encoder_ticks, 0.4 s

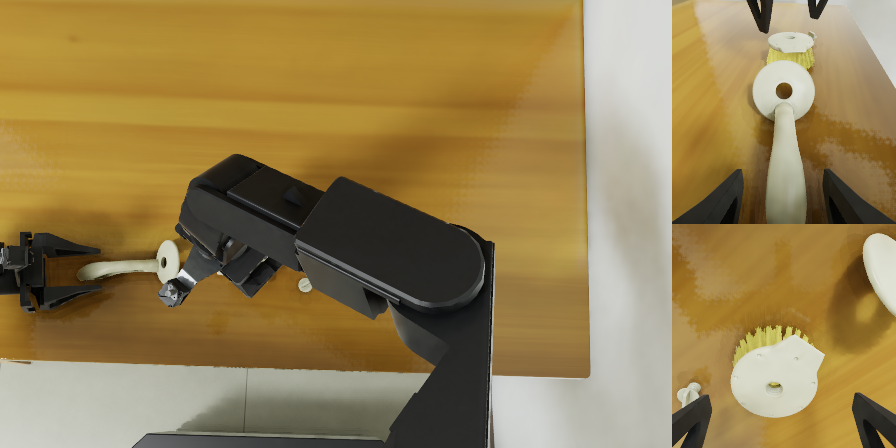R joints -75 6 101 -65 -25 69 31, 444 -2 73, -1 0 -100, 64 77 -1, 89. L joints 46 -43 -81 55 21 -49 45, 424 205 31, 14 -95 -29, -99 -15 0, 49. Camera 243 -145 1019, 25 1 -97, 3 -100 0
1193,2121,3203,1314,1767,2834,2399,89,2577,1564,1121,2671,2286,1495,2558,49

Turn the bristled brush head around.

1226,2115,3222,1341,1889,2814,2292,88,2577,1564,1121,2671,2286,1495,2558,50
